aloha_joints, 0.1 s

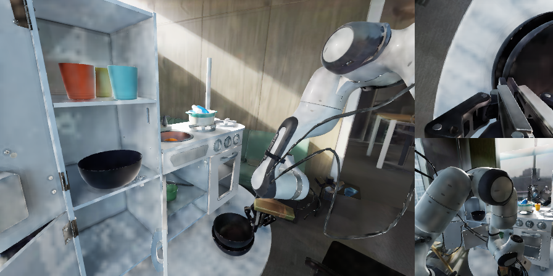R joints -41 41 16 -137 1 181 18, 446 -158 92, 12 14 -98, 75 64 18, 5. Camera 131 413 643, 71 -65 -27, -67 -75 4
[-0.715, 0.715, 0.276, -2.390, 0.026, 3.162, 0.316, 0.06]

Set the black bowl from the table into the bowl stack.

[-0.674, 0.753, 0.244, -2.370, 0.032, 3.204, 0.328, 0.00]
